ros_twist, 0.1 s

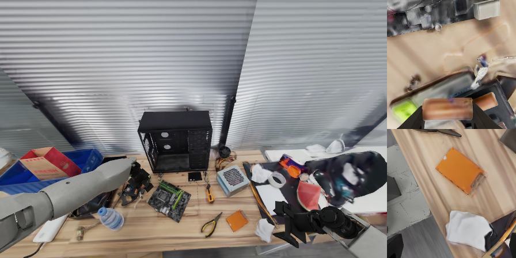R 310 -285 217, 20 45 -87, 90 -43 -1, 89. L 541 369 77, 0 0 -100, -79 61 -1, 38. Base. Camera 154 60 886, 74 0 -67, 0 -100 0

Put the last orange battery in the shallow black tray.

right_twist: {linear: {x: 0.000, y: 0.000, z: 0.000}, angular: {x: 0.00, y: 0.00, z: 0.00}}
right_gripper: {position: 0.089}
left_twist: {linear: {x: 0.002, y: 0.070, z: 0.022}, angular: {x: -0.05, y: -0.01, z: 0.94}}
left_gripper: {position: 0.033}
cmd_vel: {linear: {x: 0.000, y: 0.000}, angular: {z: 0.00}}
